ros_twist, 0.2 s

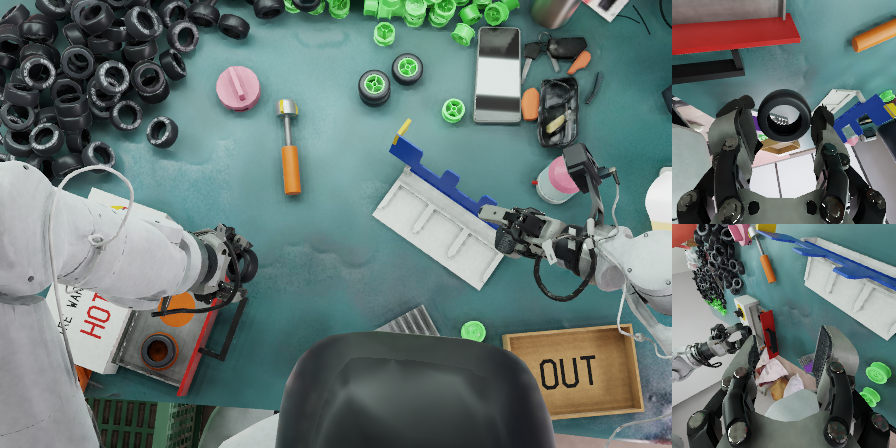R 379 -169 179, 33 72 -60, -23 -56 -80, 56. L 301 179 137, 12 -32 -94, 96 -22 19, 51. Camera 167 31 1299, 17 1 -99, 7 -100 0

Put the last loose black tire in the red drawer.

right_twist: {linear: {x: 0.006, y: -0.096, z: -0.017}, angular: {x: -0.50, y: 0.51, z: 0.00}}
right_gripper: {position: 0.050}
left_twist: {linear: {x: -0.067, y: 0.112, z: -0.050}, angular: {x: 0.70, y: 0.02, z: 0.02}}
left_gripper: {position: 0.011}
